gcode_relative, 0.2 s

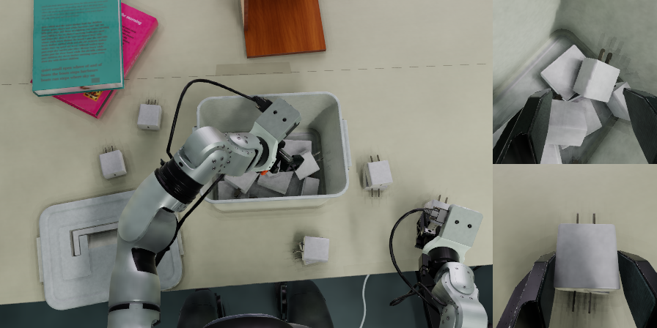R 215 -346 40, 74 -29 -61, -36 -93 0, 44. L 333 -77 101, 24 -56 -79, -73 -64 23, 55. Camera 78 7 918, 28 -1 -96, -5 -100 0

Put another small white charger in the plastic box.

T1 G91 G1 X-1.0 Y0.1 Z0.6 A-0.1 B0.0 C0.0 S26.7
T2 G91 G1 X8.3 Y17.9 Z16.2 A-1.2 B-1.5 C2.0 S56.3
